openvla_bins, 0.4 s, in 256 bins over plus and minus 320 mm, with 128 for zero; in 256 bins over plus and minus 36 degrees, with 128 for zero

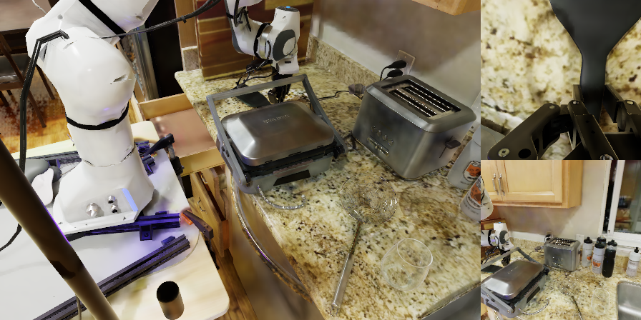R 142 -203 1169, 0 73 68, 59 -55 59, 24. Camera 664, 0 -73 -68

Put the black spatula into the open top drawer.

119 120 123 128 98 101 0
